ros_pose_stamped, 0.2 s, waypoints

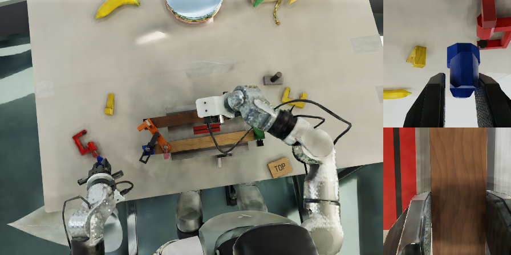R 327 23 83, 0 42 -91, 100 4 2, 30. L 217 350 101, 61 22 -76, -33 94 1, 16. Camera 176 101 833, 16 -2 -99, -10 -99 0
right_pose: {position: {x: 0.3266, y: 0.0234, z: 0.0829}, orientation: {x: -0.674, y: -0.706, z: -0.156, w: 0.150}}
right_gripper: {position: 0.0299}
left_pose: {position: {x: 0.2167, y: 0.3499, z: 0.1008}, orientation: {x: -0.155, y: 0.926, z: 0.060, w: 0.339}}
left_gripper: {position: 0.0160}

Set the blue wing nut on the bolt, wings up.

right_pose: {position: {x: 0.3268, y: 0.0232, z: 0.0829}, orientation: {x: -0.674, y: -0.706, z: -0.156, w: 0.150}}
right_gripper: {position: 0.0000}
left_pose: {position: {x: 0.2235, y: 0.3138, z: 0.1196}, orientation: {x: -0.112, y: 0.931, z: 0.044, w: 0.344}}
left_gripper: {position: 0.0000}
